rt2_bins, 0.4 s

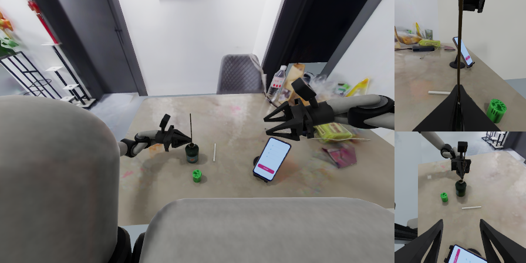R 354 -158 268, 20 83 -53, 97 -23 1, 56. L 422 92 124, -16 -99 1, -98 16 8, 3. Base. Camera 64 58 543, 70 0 -72, -1 -100 -1

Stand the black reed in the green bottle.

0 128 128 128 128 128 128 95 129 128 127 129 125 128 205 128 128 128
